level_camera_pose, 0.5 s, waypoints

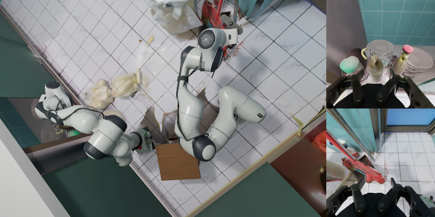R 90 985 357, 30 90 32, 72 0 -70, 85. L -1021 914 -109, -56 59 -57, -73 -3 68, 84. Camera 1289, -27 96 -4, 96 27 0
R523746339530590532572500430085 L245729223444559443427497568084

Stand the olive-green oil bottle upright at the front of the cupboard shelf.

R523746339530590532572500430086 L248727225447563443426500568084
